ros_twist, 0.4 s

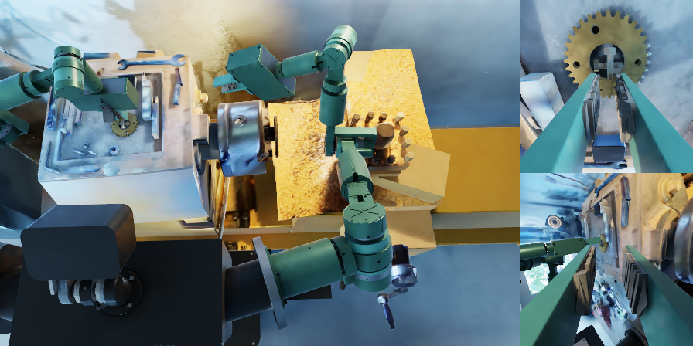R 440 -148 475, 16 81 -57, -6 -57 -82, 22. L 444 148 325, 6 -4 -100, 1 100 -4, 14. Camera -82 -213 1308, 33 -2 -94, -3 -100 1

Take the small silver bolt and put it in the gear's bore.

right_twist: {linear: {x: 0.000, y: 0.000, z: 0.000}, angular: {x: 0.00, y: 0.00, z: 0.00}}
right_gripper: {position: 0.022}
left_twist: {linear: {x: -0.001, y: 0.000, z: 0.012}, angular: {x: 0.00, y: 0.00, z: 0.00}}
left_gripper: {position: 0.012}
